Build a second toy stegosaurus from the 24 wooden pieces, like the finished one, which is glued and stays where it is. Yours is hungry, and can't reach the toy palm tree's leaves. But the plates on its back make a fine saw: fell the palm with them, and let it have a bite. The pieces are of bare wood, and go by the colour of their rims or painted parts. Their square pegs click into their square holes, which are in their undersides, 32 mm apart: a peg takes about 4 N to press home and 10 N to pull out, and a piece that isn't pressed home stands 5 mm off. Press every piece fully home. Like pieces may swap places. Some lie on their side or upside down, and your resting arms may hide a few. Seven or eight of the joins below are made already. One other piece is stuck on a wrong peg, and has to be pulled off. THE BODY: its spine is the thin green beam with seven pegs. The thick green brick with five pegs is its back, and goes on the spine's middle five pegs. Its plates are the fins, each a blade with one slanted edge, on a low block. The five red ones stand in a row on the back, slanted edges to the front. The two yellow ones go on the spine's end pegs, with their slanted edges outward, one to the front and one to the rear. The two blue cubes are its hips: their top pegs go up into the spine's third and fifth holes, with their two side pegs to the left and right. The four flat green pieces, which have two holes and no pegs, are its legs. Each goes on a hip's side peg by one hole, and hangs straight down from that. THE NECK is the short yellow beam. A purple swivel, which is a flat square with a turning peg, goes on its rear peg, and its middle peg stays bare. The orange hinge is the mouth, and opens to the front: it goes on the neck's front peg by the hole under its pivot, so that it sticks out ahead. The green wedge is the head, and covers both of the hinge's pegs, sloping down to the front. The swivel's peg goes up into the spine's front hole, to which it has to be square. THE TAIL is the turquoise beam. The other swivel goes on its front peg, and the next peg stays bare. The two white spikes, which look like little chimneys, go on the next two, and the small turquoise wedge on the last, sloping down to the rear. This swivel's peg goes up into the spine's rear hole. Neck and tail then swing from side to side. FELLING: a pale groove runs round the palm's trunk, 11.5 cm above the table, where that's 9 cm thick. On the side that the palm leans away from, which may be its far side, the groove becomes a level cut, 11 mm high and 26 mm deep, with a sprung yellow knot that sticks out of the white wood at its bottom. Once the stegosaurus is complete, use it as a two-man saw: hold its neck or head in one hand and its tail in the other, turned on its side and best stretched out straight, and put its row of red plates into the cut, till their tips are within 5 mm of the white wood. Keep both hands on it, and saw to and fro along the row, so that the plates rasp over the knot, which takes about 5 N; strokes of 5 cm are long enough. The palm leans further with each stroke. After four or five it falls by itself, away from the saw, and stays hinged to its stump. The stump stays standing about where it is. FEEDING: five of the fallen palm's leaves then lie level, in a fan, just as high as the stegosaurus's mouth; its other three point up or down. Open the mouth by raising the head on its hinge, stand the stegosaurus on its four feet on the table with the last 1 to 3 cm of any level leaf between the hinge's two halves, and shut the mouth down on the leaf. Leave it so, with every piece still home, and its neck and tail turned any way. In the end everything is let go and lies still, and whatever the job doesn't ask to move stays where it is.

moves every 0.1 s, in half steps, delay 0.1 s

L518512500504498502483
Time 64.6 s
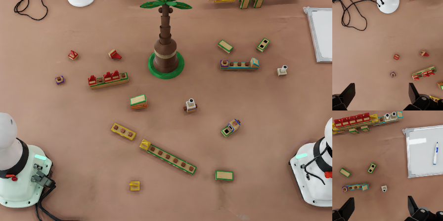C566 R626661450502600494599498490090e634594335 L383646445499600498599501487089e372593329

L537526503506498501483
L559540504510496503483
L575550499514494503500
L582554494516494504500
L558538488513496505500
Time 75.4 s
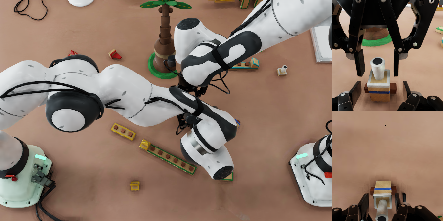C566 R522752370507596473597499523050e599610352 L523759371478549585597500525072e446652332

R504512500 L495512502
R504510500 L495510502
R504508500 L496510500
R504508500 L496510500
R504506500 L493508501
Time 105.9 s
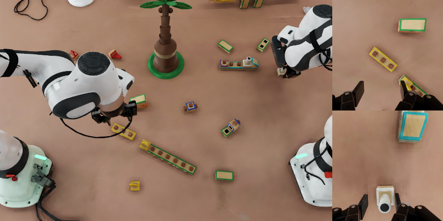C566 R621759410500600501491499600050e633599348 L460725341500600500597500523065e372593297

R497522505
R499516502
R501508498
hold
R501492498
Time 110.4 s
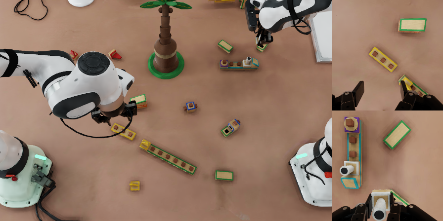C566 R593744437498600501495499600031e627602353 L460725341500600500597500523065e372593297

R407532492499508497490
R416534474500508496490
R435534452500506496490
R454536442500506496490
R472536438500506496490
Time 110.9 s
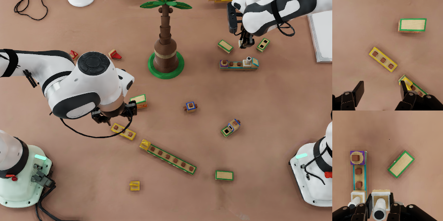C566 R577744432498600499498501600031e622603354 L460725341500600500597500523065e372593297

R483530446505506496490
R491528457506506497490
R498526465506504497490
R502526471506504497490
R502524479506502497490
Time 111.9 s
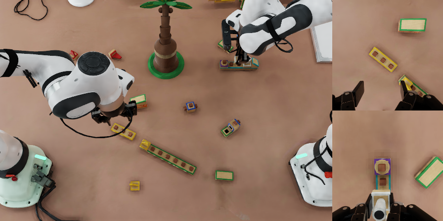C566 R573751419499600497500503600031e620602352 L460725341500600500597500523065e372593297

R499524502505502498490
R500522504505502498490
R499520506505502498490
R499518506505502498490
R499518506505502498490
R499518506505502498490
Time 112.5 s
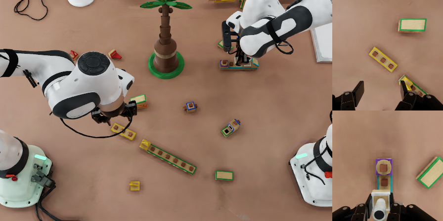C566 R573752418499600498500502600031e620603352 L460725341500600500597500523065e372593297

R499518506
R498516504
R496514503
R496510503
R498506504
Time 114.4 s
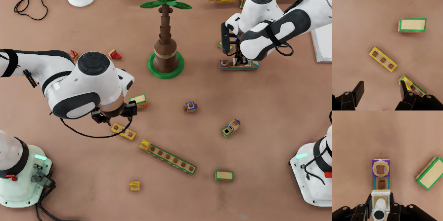C566 R573754419499600500501500600031e619604354 L460725341500600500597500523065e372593297

R516504499
R514504499
R513506498
R511506497
R511504497
R508502497
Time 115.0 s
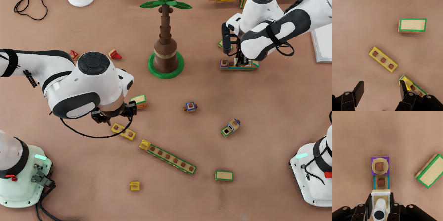C566 R574755419500600500501500600031e619604354 L460725341500600500597500523065e372593297

R508502497
R508500497
R508500497
R508500497
R505500498
R505500498
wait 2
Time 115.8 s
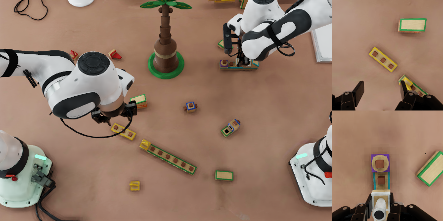C566 R575756419500600500501500600031e620604354 L460725341500600500597500523065e372593297

R498496499
R496496498
R496496498
R496496498
R498496499
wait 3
R503496499
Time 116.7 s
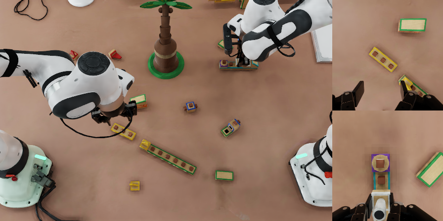C566 R575756419499600500501500600031e620604354 L460725341500600500597500523065e372593297

R504496500
R505496498
R507498499
R505498498
R505500498
R505500498
R505502498
R505502498
R505504498
R505506498
R504508497
R503510499
R503512499
R503512499
R503512499
R502512501
R502512501
R502510501
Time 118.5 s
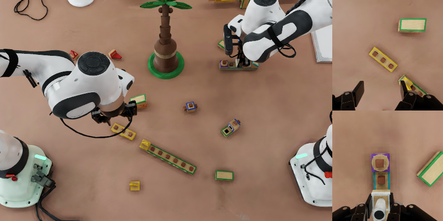C566 R576756419499600500500500600031e620604355 L460725341500600500597500523065e372593297

R501510503
R501510503
R501508503
R498506504
R498502504
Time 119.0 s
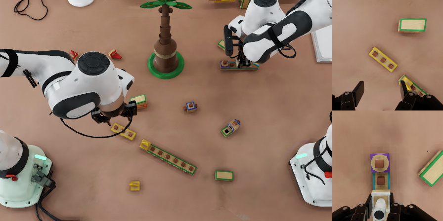C566 R576757418499600500500500600031e620604355 L460725341500600500597500523065e372593297

R498502504
R498502504
R498502504
R498502504
R498502504
R498502504
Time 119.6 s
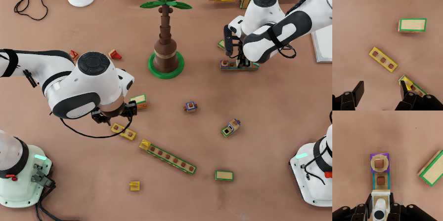C566 R576757418499600500501500600031e620604355 L460725341500600500597500523065e372593297

hold
hold
hold
R499510497498500499490
R501520494
R503528490496500498490
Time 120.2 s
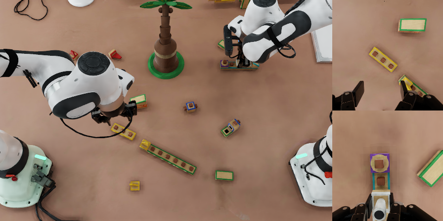C566 R576758419500600500501500600031e619605356 L460725341500600500597500523065e372593297

R503532486
R503534486
R504538484494500499490
R504538484494500499490
R504538484494500499490
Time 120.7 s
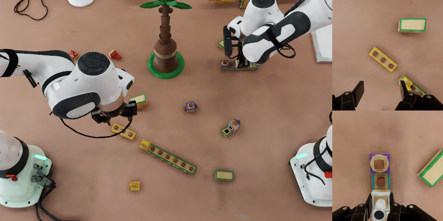C566 R576758419500600500501500600031e619605356 L460725341500600500597500523065e372593297

R502528488496500500490
R502518492
R500516496497500501490
R498516499500500500490
R498516499
R498516499
R498516499
R498516499
R498516499
R498516499
R498516499
R498516499
R498516499
R498516499
R498516499
R498516499
R498516499
R498508499
R498500499
R498488499
R498476499
R495458497499496502490
R494444494499490502490
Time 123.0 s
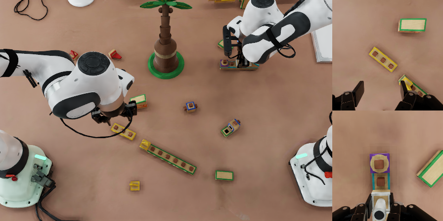C566 R576758419501600501501499600031e619605356 L460725341500600500597500523065e372593297

R488448485497474501490
R485454476497460501490
R482464470497452501490
R483472468497448501490
R485476469497444501490
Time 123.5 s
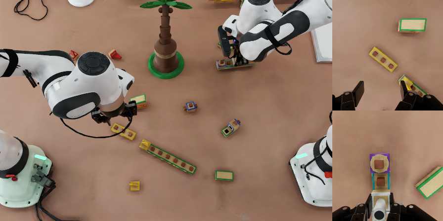C566 R571755419500600501483499598031e619605355 L460725341500600500597500523065e372593297

R488478471498444499490
R492484473498448499490
R495492475498452499490
R500500479498468499490
R505506482498480499490
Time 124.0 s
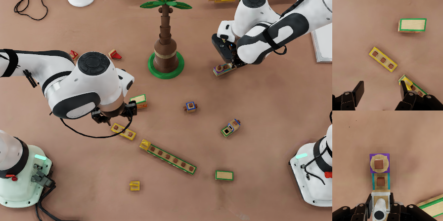C566 R567755417499600501454499589031e618605355 L460725341500600500597500523065e372593297

R508510484498488499490
R507508488499492502490
R505506491499494502490
R503506495
R505504496
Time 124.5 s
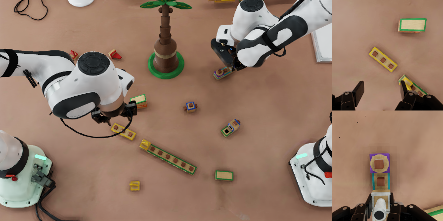C566 R567758415501600500449501586031e618606357 L460725341500600500597500523065e372593297

R505502498
R505502498
R505502498
R505502498
R505502498
R505502498
R504502497
R504502497
R504502497
R504502497
R504502497
R504502497
R504502497
R504502497
R504502497501498503514
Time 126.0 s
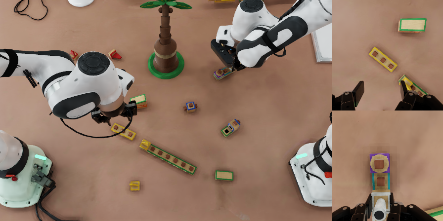C566 R567758415501600500449501586031e618606357 L460725341500600500597500523065e372593297

R504502497501498503511
R504502497501498503511
R505502496499498502506
R506498494
R501492494
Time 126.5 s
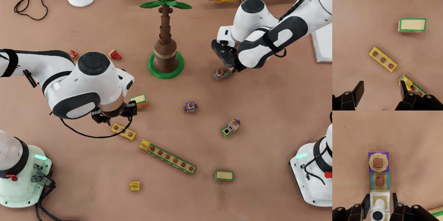C566 R568760415500600500448500586042e618607358 L460725341500600500597500523065e372593297

R499490493
R497490492
R499490493
R502490496
R504490497
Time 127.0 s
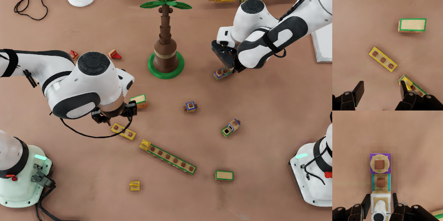C566 R567760415499600499447500585042e619606358 L460725341500600500597500523065e372593297

R505478498
R505464498
R505440496
R506420494
R502420492500512500500
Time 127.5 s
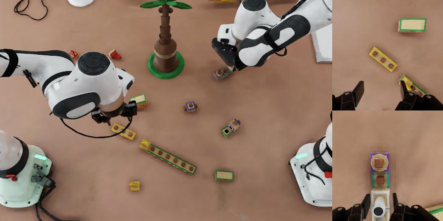C566 R567756415499600500448499585042e620605355 L460725341500600500597500523065e372593297

R499426488499522502500
R492448480497534505500
R486468475494544508500
R480482474493552510508
R477490474491556509508
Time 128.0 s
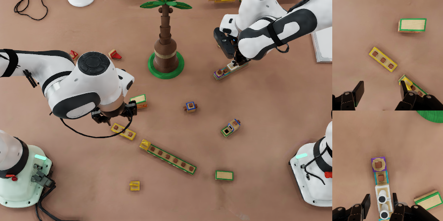C566 R566745414495600500461498592042e621599346 L460725341500600500597500523065e372593297

R474492477493558510508
R473490479493558510500
R471490478492558511500
R469490477492558511500
R469490477492558511500
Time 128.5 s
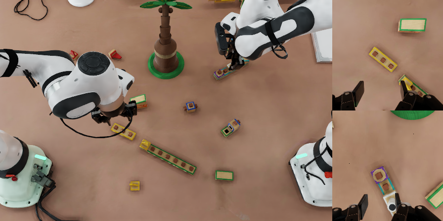C566 R562744409489599496494503600050e621599345 L460725341500600500597500523065e372593297

R468490479491558509500
R469490477491556509500
R468490479488556510500
R467490476488556510500
R467490476488556510500
